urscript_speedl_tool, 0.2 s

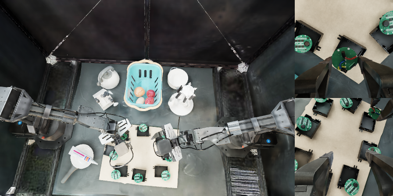R 42 803 72, -70 71 -10, -32 -18 93, 54. L -113 867 126, 21 98 -7, -84 15 -52, 41. Camera 959, 1 94 34, 100 -1 0

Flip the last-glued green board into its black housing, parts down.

speedl(in_tool([0.000, 0.000, 0.000, 0.00, 0.00, 0.00]), a=5) # right
rq_move(37) # right
speedl(in_tool([-0.015, 0.016, 0.021, -0.20, -0.17, -0.13]), a=5) # left
rq_move(133) # left
